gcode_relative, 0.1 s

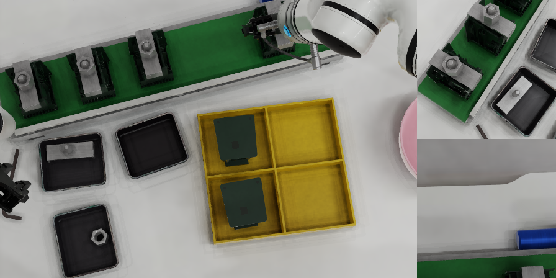R 513 -140 87, 38 2 -92, 4 -100 0, 61. L 372 238 118, 14 -20 -97, -82 -57 0, 25. Camera 166 35 950, 23 -5 -97, -22 -97 0

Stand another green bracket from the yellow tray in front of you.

T1 G91 G1 X-8.9 Y-0.7 Z14.3 A0.0 B0.0 C0.0 S62.0
T2 G91 G1 X0.0 Y0.0 Z0.0 A0.0 B0.0 C0.0 S24.4
